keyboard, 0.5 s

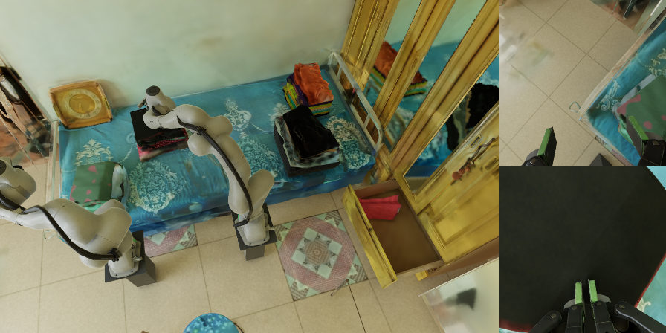R -533 1591 1289, -12 98 18, 46 -11 88, 10. L -1052 1315 698, -44 87 22, 45 0 90, 88. Camera 2207, 0 85 52, 100 0 0

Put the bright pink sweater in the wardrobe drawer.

R> r98 s1 i4 j1 x10
